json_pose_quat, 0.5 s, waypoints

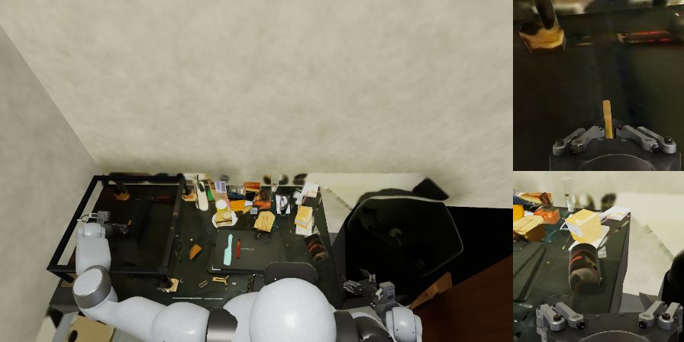R 291 -328 163, 77 22 -60, 25 -97 -3, 90. L 549 709 50, 57 -4 -82, -9 -100 -1, 9. Camera -99 58 1276, 64 0 -77, 1 -100 0
{"right": {"position": [0.291, -0.328, 0.163], "rotation": [0.070, -0.889, -0.108, -0.439], "gripper": 0.090}, "left": {"position": [0.549, 0.709, 0.050], "rotation": [0.010, 0.953, -0.042, 0.301], "gripper": 0.009}}

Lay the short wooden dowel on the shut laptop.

{"left": {"position": [0.552, 0.567, 0.181], "rotation": [0.093, 0.928, -0.216, 0.288], "gripper": 0.000}}
